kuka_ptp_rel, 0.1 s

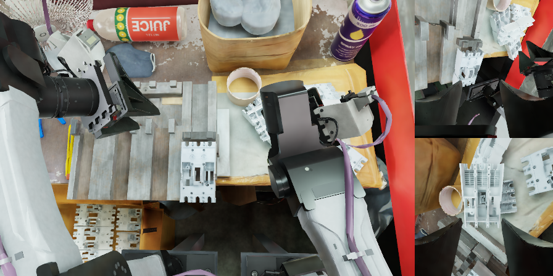R joints 14 71 55 -40 28 73, 312 -111 156, 58 -33 -74, -78 -46 -41, 58. L joints 23 97 98 -86 37 1, 298 158 240, 31 -53 -79, 25 -76 60, 57. Camera 144 8 706, 23 7 -97, 1 -100 -7

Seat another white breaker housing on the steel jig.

R: PTP_REL {A1 0.09, A2 0.31, A3 -0.27, A4 0.21, A5 0.03, A6 -0.01}
R: GRIP(57.6)
L: GRIP(55.8)
